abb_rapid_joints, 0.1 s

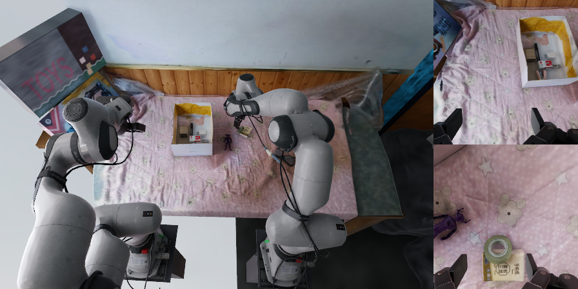R joints 1 42 17 -92 -16 131 -41, 668 -121 77, 0 0 -100, 90 -43 0, 77. L joints 7 -63 5 -162 -3 127 10, 351 356 398, 47 -3 -88, 0 -100 4, 89. Camera -194 -16 1157, 55 2 -84, 5 -100 1
T_ROB_R: MoveAbsJ [1.3,42.2,17.1,-91.9,-15.7,131.4,-40.7], vmax, fine, tool0;
T_ROB_R: g_MoveTo 77.1;
T_ROB_L: MoveAbsJ [7.3,-62.6,4.6,-162.4,-3.0,127.0,10.2], vmax, fine, tool0;
T_ROB_L: g_MoveTo 89.1;

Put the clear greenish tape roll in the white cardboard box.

T_ROB_R: MoveAbsJ [1.4,43.1,16.9,-91.7,-15.9,132.1,-40.6], vmax, fine, tool0;
T_ROB_R: g_MoveTo 72.8;
T_ROB_L: g_MoveTo 89.2;
